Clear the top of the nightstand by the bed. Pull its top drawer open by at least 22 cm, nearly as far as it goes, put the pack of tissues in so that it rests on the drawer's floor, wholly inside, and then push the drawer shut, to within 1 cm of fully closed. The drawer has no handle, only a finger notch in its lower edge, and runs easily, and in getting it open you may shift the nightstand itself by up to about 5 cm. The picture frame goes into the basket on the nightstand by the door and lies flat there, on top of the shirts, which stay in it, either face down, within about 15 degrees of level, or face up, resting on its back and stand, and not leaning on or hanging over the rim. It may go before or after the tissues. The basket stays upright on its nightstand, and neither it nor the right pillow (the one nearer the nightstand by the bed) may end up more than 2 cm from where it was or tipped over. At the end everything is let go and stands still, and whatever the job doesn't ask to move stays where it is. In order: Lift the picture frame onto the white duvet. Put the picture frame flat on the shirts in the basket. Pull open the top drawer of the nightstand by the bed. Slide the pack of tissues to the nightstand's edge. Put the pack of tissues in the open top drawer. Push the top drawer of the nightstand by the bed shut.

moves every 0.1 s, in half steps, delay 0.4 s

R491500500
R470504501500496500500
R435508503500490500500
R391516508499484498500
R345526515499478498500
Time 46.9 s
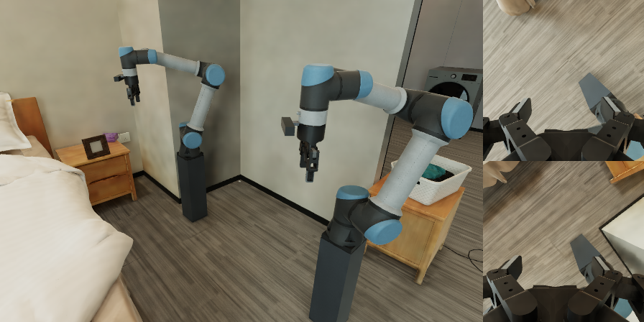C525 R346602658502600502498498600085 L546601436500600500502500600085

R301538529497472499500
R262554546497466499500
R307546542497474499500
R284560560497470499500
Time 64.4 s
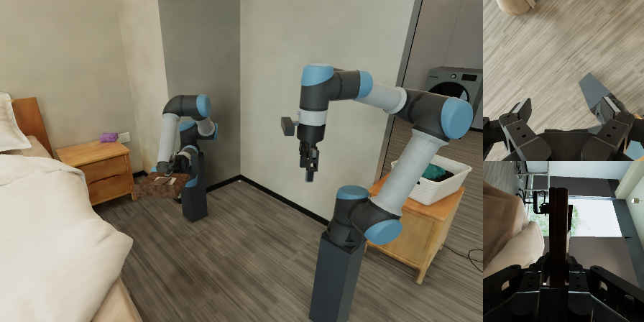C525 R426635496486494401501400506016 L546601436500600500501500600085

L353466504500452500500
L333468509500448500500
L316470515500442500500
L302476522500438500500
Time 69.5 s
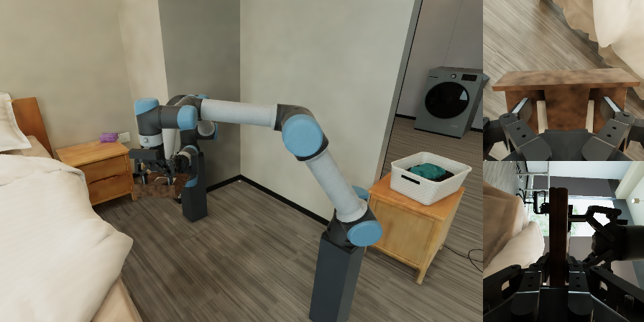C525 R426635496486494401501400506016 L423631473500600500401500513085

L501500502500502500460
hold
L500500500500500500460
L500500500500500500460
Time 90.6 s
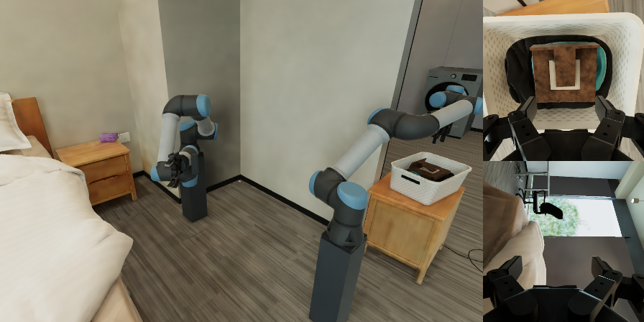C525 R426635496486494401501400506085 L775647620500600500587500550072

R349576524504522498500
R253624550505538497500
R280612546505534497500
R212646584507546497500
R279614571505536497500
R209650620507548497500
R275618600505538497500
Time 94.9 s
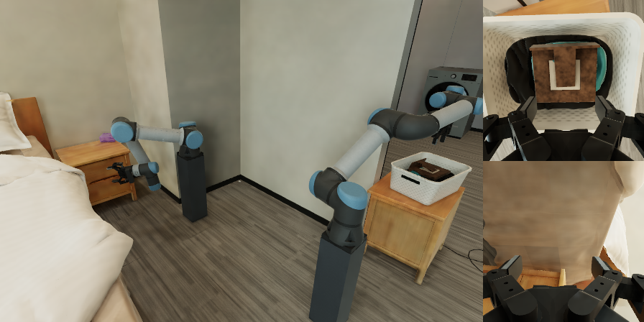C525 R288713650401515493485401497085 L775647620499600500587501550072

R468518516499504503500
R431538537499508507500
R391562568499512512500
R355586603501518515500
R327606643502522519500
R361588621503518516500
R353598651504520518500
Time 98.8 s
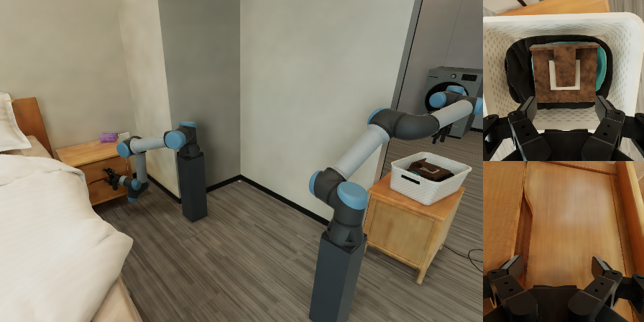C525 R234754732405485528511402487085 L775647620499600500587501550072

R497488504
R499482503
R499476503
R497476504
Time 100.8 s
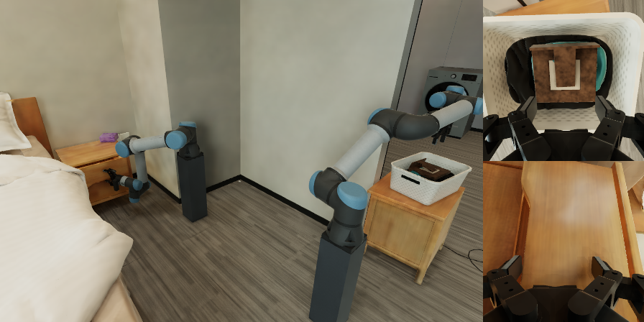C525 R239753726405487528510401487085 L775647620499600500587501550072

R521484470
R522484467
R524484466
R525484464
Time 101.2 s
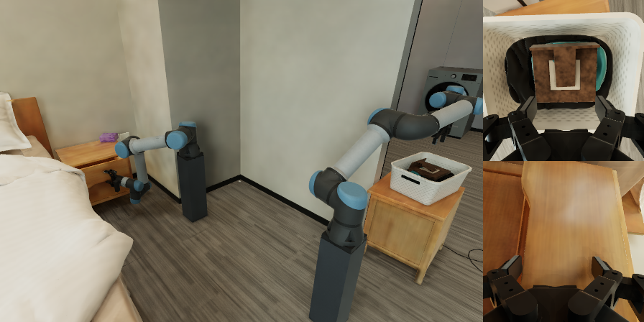C525 R242753723405487528510401487085 L775647620499600500587501550072

R523484469
R524484466
R524484466
R526484463
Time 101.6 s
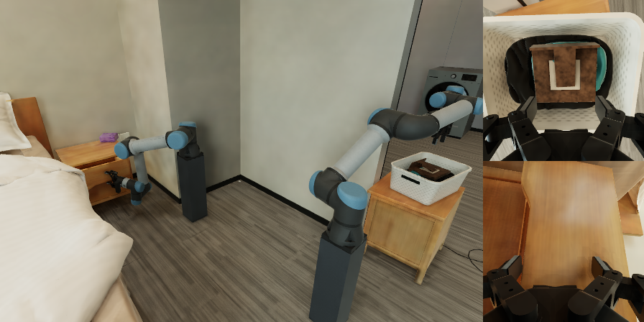C525 R245753719405487528510401487085 L775647620499600500587501550072

R522484467
R524484466
R525484464
R528484462
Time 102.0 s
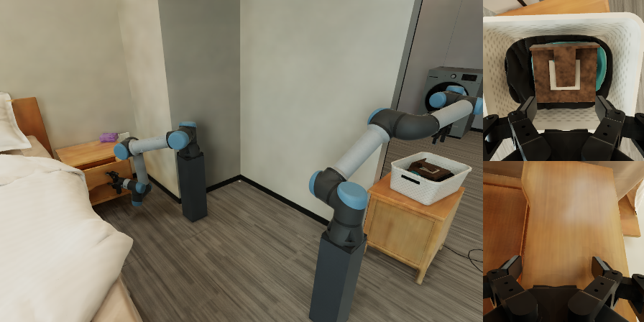C525 R248753715405487528509401487085 L775647620499600500587501550072

R524484466
R525484464
R526484463
R527484460
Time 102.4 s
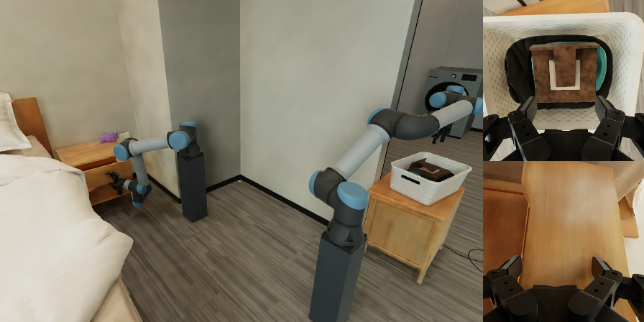C525 R251753712405487528509401487085 L775647620499600500587501550072

R526484465
R525484464
R526484463
R527484460
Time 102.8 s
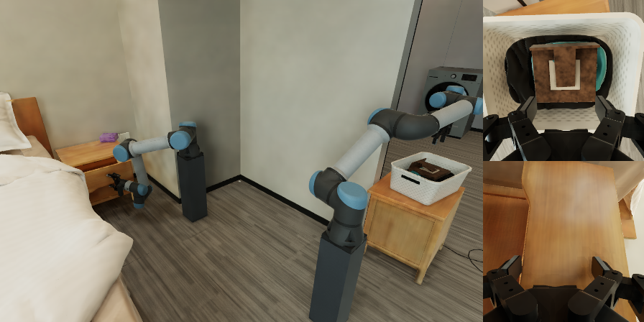C525 R254753708405488528509401487085 L775647620499600500587501550072

R525484464
R525484464
R526484463
R527484460
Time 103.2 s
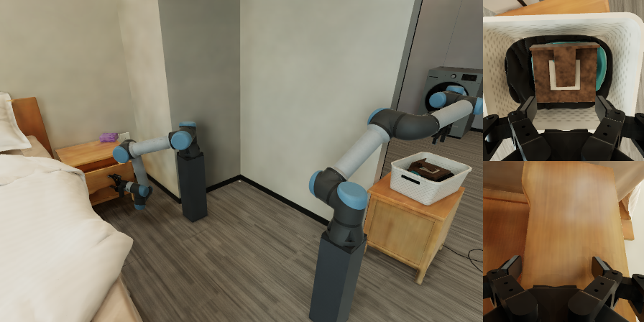C525 R257753704405488528509401487085 L775647620499600500587501550072

R525484464
R525484464
R526484461
R527484460
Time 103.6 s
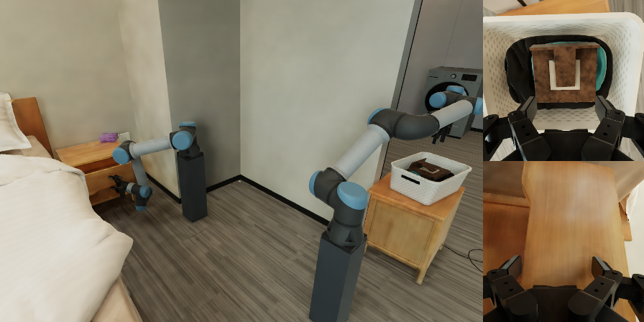C525 R260753701405488528509401487085 L775647620499600500587501550072

R525484464
R526484463
R526484461
R527484460
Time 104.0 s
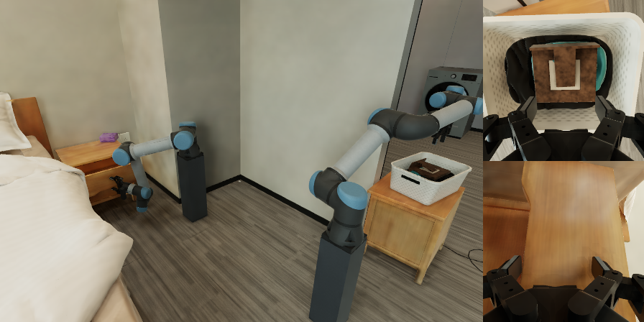C525 R264753697405488529509401486085 L775647620499600500587500550072

R525484464
R517484472
R510484480
R505484487
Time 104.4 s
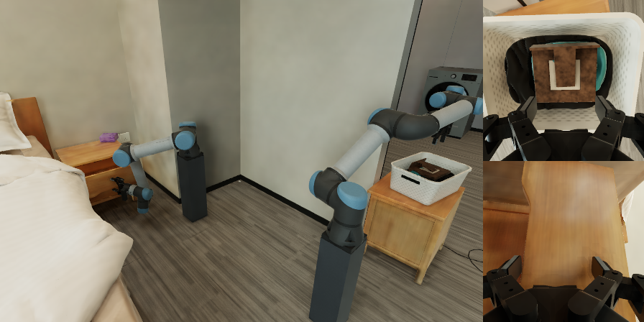C525 R267753693405488528509401486085 L775647620499600500587500550072

R502484490
R500494491
R500504491
R499514494
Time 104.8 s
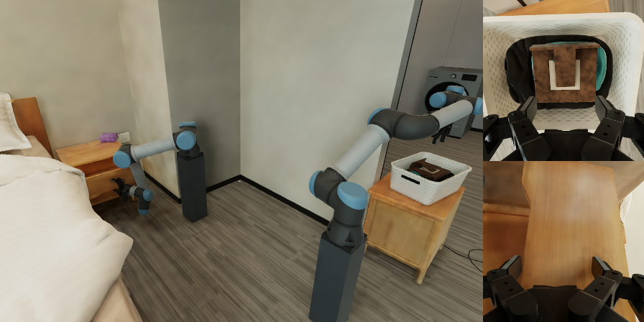C525 R269753690405488529509401486085 L775647620499600500587500550072

R499520494
R500520496
R500514496
R500508496
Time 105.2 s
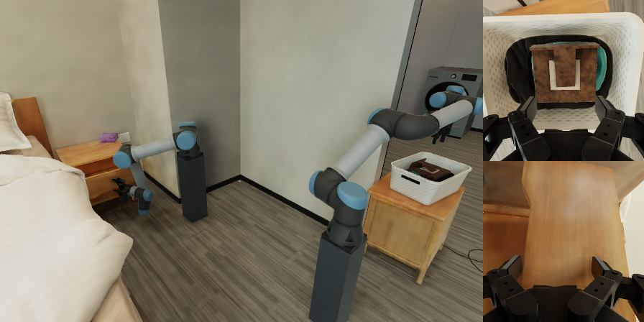C525 R269754690405487528510401486085 L775647620499600500587500550072

R506504490
R510502484
R515500481
R517500481
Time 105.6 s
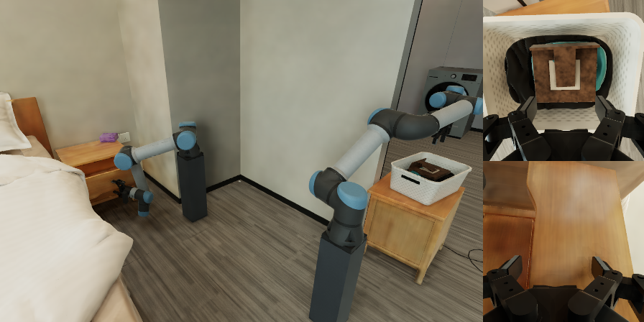C525 R269756689405485528511402486085 L775647620499600500587500550072

R517498481
R516496483
R515496484
R515496484
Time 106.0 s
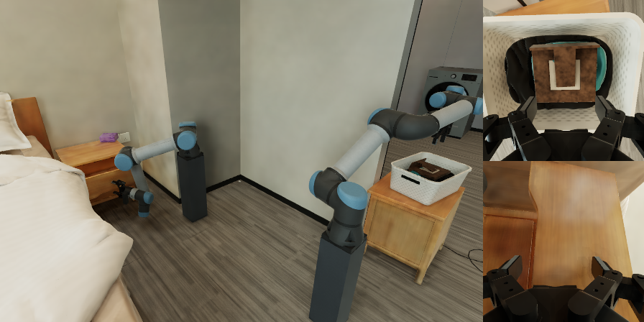C525 R270756688405485528511402486085 L775647620499600500587500550072

R514494487
R512494488
R508494489
R508482489
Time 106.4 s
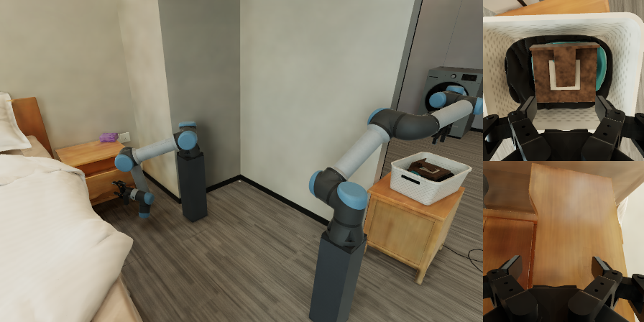C525 R272756686405485528511402486085 L775647620499600500587500550072

R508470489
R506468490
R505472493
R502480495
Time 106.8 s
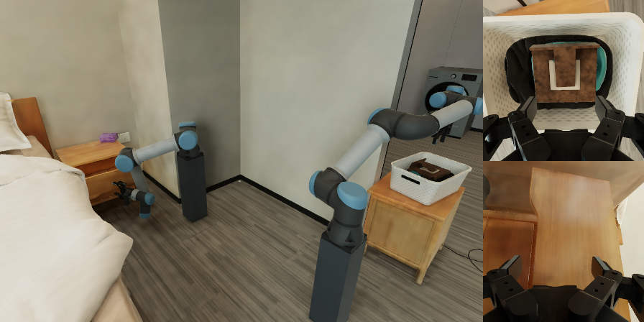C525 R273756684405486528511402486085 L775647620499600500587500550072

R501484497
R499488498
R499490498
R497492499
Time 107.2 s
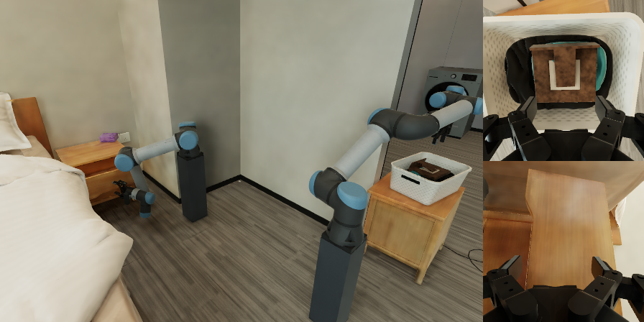C525 R274754683405486528511402486085 L775647620499600500587500550072

R497494499
R497496499
hold
hold
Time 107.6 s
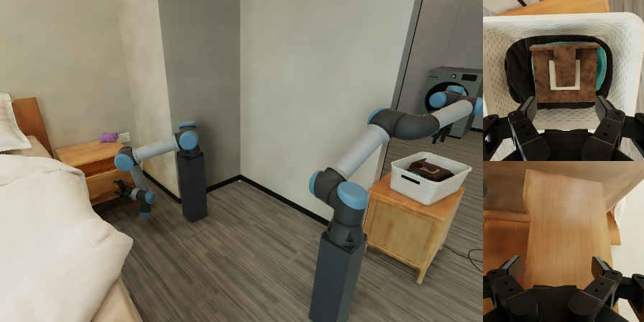C525 R274753683405486528511402486085 L775647620499600500587500550072

hold
hold
R495496498499500498500
R480482492497500495500
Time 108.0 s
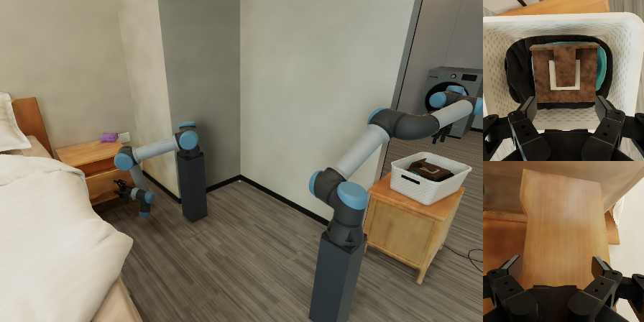C525 R274752683405485528511402487085 L775647620499600500587500550072

R457458481495500489500
R433428468492500484500
R414394455490500478500
R406362443489500472500
R408334433486502467500
R421310427486502462500
R446292426487504460500
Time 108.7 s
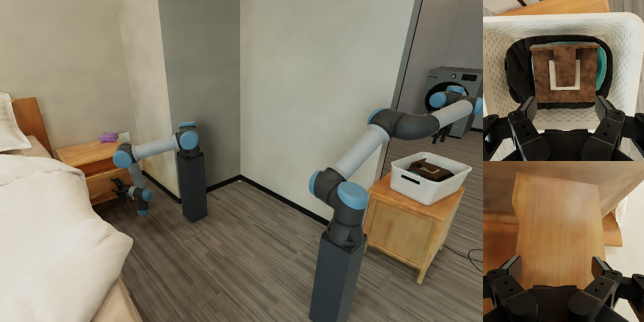C525 R269748681405489528508401488085 L775647620499600500587500550072

R477280429489506459500
R512276437492508460500
R548282448494510461500
R579292462495510462500
